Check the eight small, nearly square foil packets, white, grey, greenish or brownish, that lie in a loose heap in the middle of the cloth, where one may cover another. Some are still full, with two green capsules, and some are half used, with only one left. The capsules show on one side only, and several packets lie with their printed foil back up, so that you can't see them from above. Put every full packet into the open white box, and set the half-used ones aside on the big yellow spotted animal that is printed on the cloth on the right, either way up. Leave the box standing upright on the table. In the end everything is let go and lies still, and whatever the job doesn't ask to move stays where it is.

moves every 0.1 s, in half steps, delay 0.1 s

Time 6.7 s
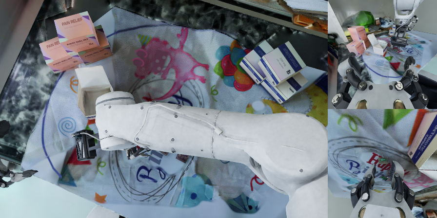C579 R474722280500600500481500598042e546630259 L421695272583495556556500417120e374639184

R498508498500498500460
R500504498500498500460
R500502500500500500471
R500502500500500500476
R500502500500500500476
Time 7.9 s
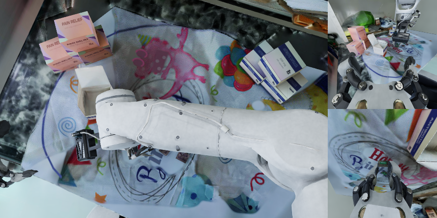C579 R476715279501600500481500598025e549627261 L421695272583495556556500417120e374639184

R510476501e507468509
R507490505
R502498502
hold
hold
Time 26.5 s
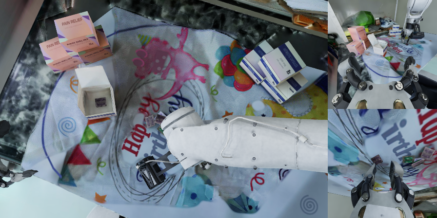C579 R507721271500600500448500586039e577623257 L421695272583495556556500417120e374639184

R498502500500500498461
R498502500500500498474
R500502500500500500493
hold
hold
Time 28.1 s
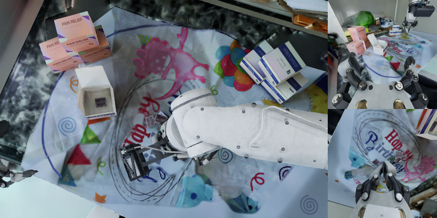C579 R495699272475597494462496592000e586619254 L421695272583495556556500417120e374639184

R464442505495514523500
R475456506498508516500e513508490
R488478502499504508500e507510493
R496492499
hold
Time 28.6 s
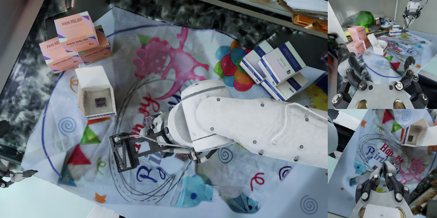C579 R488687273458590494472494596000e589619252 L421695272583495556556500417120e374639184

hold
hold
R517524506502496490537
R536550509505490477537
R527540506503492481528
R525538506504492483509
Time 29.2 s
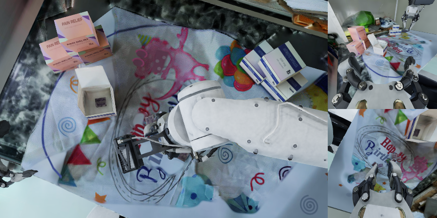C579 R492692273466594494468495595032e588619253 L421695272583495556556500417120e374639184

R536548511507490477500
R534544509505492479500
R529542506505492481500e484516504
R531544507505492481500e482520503
R527544504503492481500
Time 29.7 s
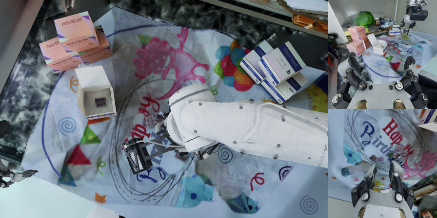C579 R499703275483599497461497592036e584621255 L421695272583495556556500417120e374639184

R517528504502494488500
R513522504502494490500
R515522504502496490500
R514522502503496491500
R512516502501496494500
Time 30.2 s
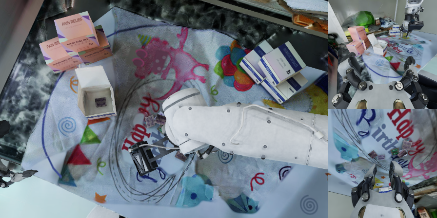C579 R504710276494600498457499590036e581623256 L421695272583495556556500417120e374639184

R510514502501496494500
R509514503501498494500
R509514503501498494500
R509512503501496494500
R506508501
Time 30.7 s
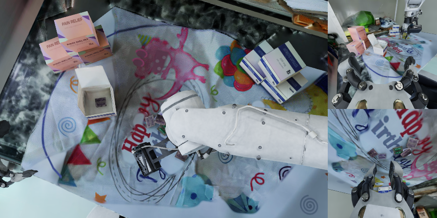C579 R506713277499600499455500589036e579624256 L421695272583495556556500417120e374639184

R502504502
hold
hold
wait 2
R500520498
R502536498502498500500
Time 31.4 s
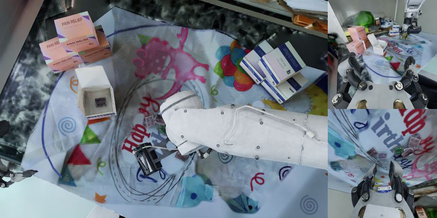C579 R507715277500600500454500589036e579624256 L421695272583495556556500417120e374639184

R503544495
R501542496500498498500
R501530496
R499516496
R500506500500500500464
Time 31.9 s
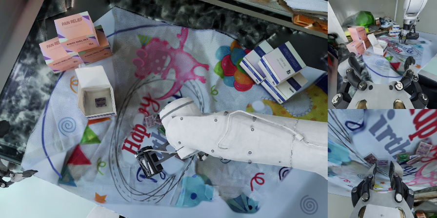C579 R507723276501600500452500588036e577628256 L421695272583495556556500417120e374639184

R500502500500500500464
R500500500500500500474
R500500500500500500474
R500500500500500500474
R500488500
R500474500498500502490
R488452500496504513490
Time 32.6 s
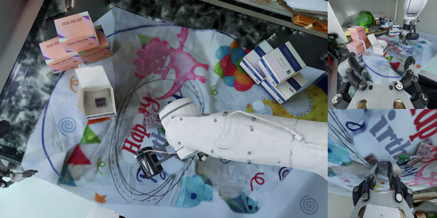C579 R507722276501600500452501588027e578628255 L421695272583495556556500417120e374639184

R478438499495508521490
R467432499494510529490
R463432497493510533490
R463434497493510533490
R463434495493510533490
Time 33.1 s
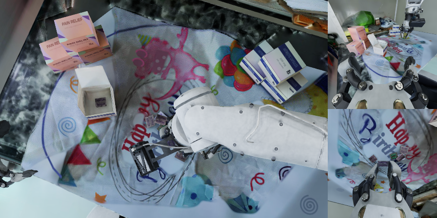C579 R500707275478597494458496591027e586624253 L421695272583495556556500417120e374639184

R463432495491512534490
R463432495491512534490
R463434495493512533490
R463436493491512536490
R471448494492508527490e523516476
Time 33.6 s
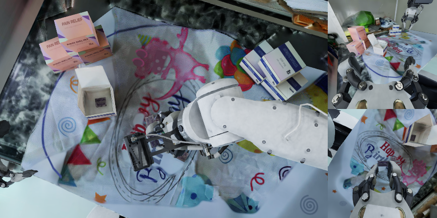C579 R491690274449586491469492595027e594623248 L421695272583495556556500417120e374639184

R481462497495506519490
R490480498498504510490
R498494498
hold
hold
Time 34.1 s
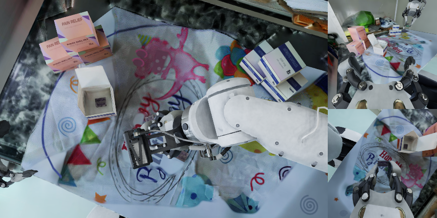C579 R487684273440579490473492596027e597625244 L421695272583495556556500417120e374639184

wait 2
R519506503499502494490
R537514503501506490490
R557524504500508486490
R567528502499510482490
R571530504499510482490
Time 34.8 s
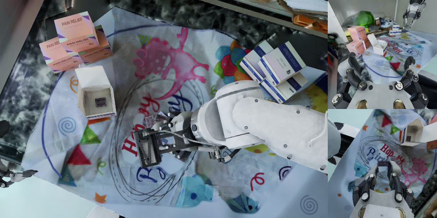C579 R496688273445583493477494597027e600624242 L421695272583495556556500417120e374639184

R543518502499506490490
R545520503500506488490
R559524503500508484490
R571530504499512482490e520506473
R547520503500508488490e513508480
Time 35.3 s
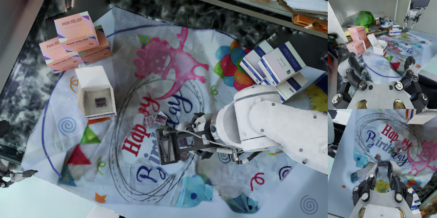C579 R508693274455589495483497598027e605622238 L421695272583495556556500417120e374639184

R544520499498508488490
R559524501500508484490
R571530502499510482490
R547518503498508488490
R547520503498508488490
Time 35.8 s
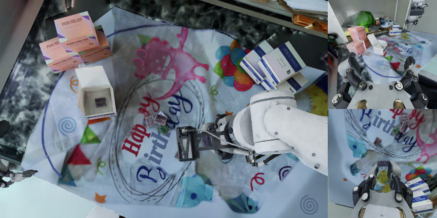C579 R523700275467594498491499600027e608623233 L421695272583495556556500417120e374639184

R559524505500510484490
R574530505499510480490
R549520503500506486490e508510485
R549520503500508488490e508512483
R559526499498510486490
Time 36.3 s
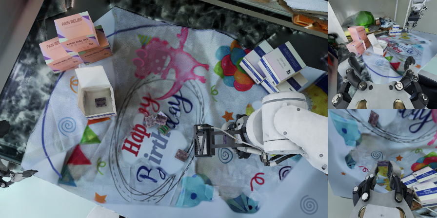C579 R537706276480598500498500600027e611623230 L421695272583495556556500417120e374639184

R571532502499512482490
R549522503500508486490
R549522501498506488490
R559528501498508486490
R571534502497510482490
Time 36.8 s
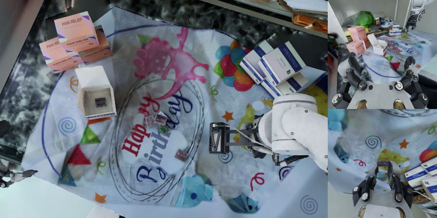C579 R550712277492600500506500600027e612624227 L421695272583495556556500417120e374639184

R557540500498508486490
R545548501499506492490
R528542498
R518530497
R506514497500500500514
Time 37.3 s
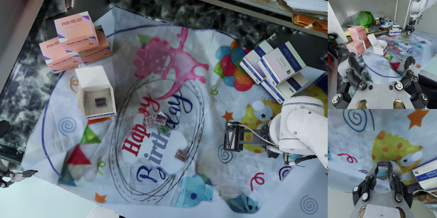C579 R562721277500600500511500599027e612625225 L421695272583495556556500417120e374639184

R502506498500500498508e499510494
R500500500500500500506
hold
hold
hold
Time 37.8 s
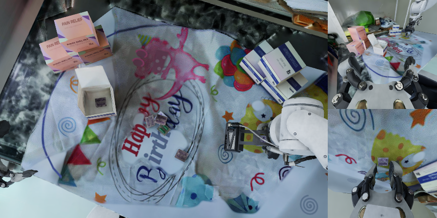C579 R562723277500600500511500599034e612626225 L421695272583495556556500417120e374639184

R496476499
R490450499
R480434503
R477432505
R484460504
R495484505
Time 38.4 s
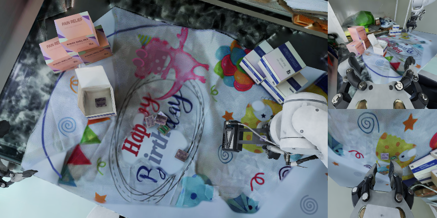C579 R559711277500600499511501599034e613623225 L421695272583495556556500417120e374639184

hold
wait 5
R471504494500506500500
R440506491500512500500
R433506486498508500500
R435506485498508500500
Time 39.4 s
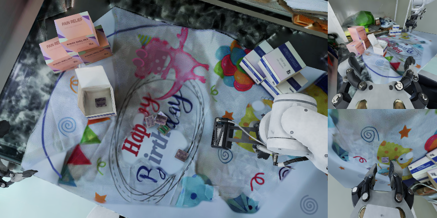C579 R552710276501600500517500599034e611625228 L421695272583495556556500417120e374639184

R429508486500512500500
R425508485500512502500
R425508485498510502500e462508544
R425508485498512500500e456504547
R430506490500512500500
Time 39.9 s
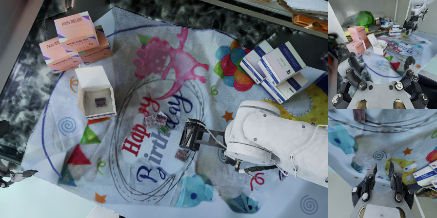C579 R535712273500600499529500596034e603629237 L421695272583495556556500417120e374639184

R430506488500512500500
R431508486500512500500
R435506487500510500500e453500539
R454504491e465486534
R467502497502504500500
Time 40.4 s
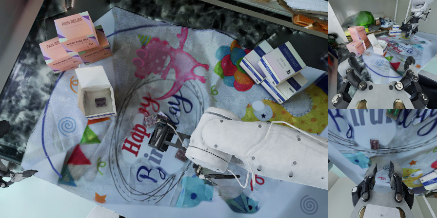C579 R519713270501600499540500592034e592632246 L421695272583495556556500417120e374639184

R469504498500506500500
R469504495500504500500
R473504496500504500500e475482522
R479502497e479476523
R486500504502502500500
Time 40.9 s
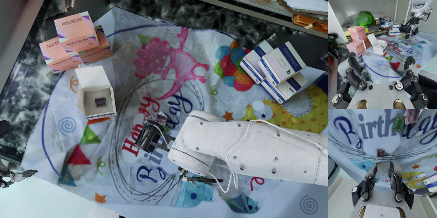C579 R512714269500600499544501590034e586630250 L421695272583495556556500417120e374639184

R486502500
R483502496500502500500
R483502496e480484517
R488502498498502500500e482476517
R497500505
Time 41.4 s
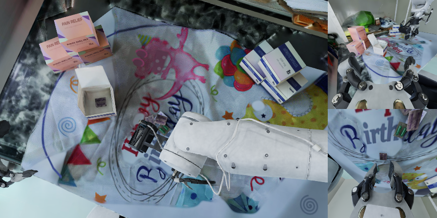C579 R509714268500600499546501589034e582628253 L421695272583495556556500417120e374639184

hold
hold
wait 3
R500518500
R500536498
R501546494
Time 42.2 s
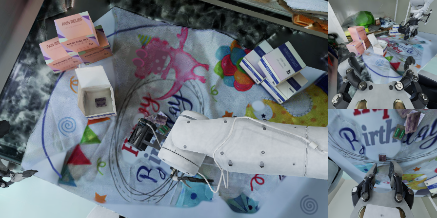C579 R509716269500600500546500589034e581627254 L421695272583495556556500417120e374639184

R501546494
R501532496
R501518496
R500506498502498500466
R500502500502498500466
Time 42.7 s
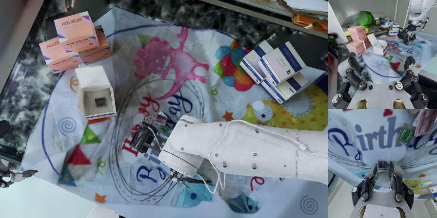C579 R509724268500600499546500589028e579630254 L421695272583495556556500417120e374639184

R502502500500500500479
R502502500500500500479
R502502500500500500479
R500486500
R498468500500498502490
R482446505500492516490
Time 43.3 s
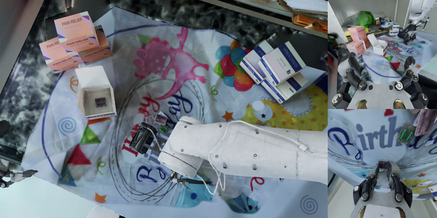C579 R509722268500600500546500589022e580630253 L421695272583495556556500417120e374639184

R469432507500488526490
R461426510501486532490e543472488
R455426513501484536490
R457426512502482538490
R457426512502484538490
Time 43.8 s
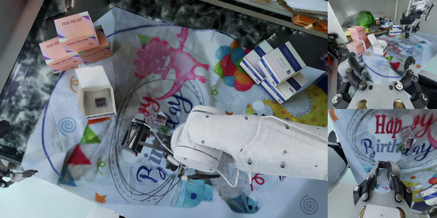C579 R499705269475597498532511594022e588624251 L421695272583495556556500417120e374639184

R457428512501484536490
R457428512501484536490
R467442511502486530490
R477454509501490522490e512510488
R488476504499496510490e505512491
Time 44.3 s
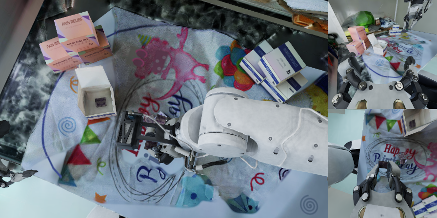C579 R489689272448585493514517598022e595622248 L421695272583495556556500417120e374639184

R496494503
hold
hold
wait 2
R516508502501496496490
R533514505503492491490
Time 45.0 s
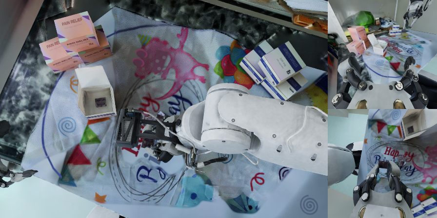C579 R489687272446584492512517598022e596623246 L421695272583495556556500417120e374639184

R555524514506490487490
R565528517508488485490
R567530516508490485490
R567528516508488485490
R569530516506488483490
